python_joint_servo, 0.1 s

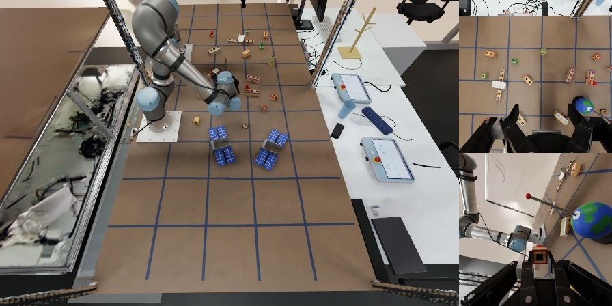R joints 74 -73 120 -61 -42 -98, 332 -123 175, -40 90 -15, 36 0 -93, 31. L joints -88 -88 -89 -85 89 1, 522 256 398, 17 -1 -99, 3 -100 1, 88. Camera 434 -1131 991, -1 49 -87, 100 -1 -1
right.servo_j([1.291, -1.280, 2.086, -1.062, -0.735, -1.711])
right.gripper.move(0.031)
left.servo_j([-1.528, -1.531, -1.549, -1.475, 1.553, 0.010])
left.gripper.move(0.088)

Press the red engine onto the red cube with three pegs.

right.servo_j([1.278, -1.314, 2.141, -0.997, -0.675, -1.685])
right.gripper.move(0.000)
